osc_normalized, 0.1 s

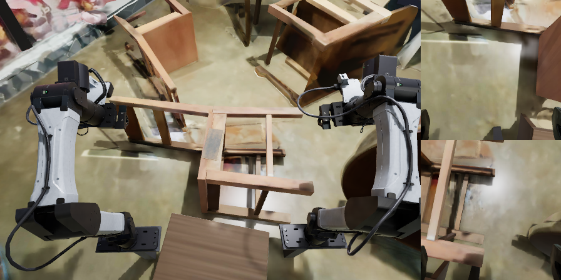R 267 -352 628, 43 -1 -90, 6 -100 4, 98. L 280 331 629, 45 -2 -89, -3 -100 0, 98. Camera -176 20 1202, 55 1 -83, -1 -100 -2

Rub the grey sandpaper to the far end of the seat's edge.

[-0.053, 0.041, -0.076, -0.033, 0.043, 0.147, -1.00, 0.015, -0.124, -0.063, -0.007, 0.006, -0.030, -0.87]
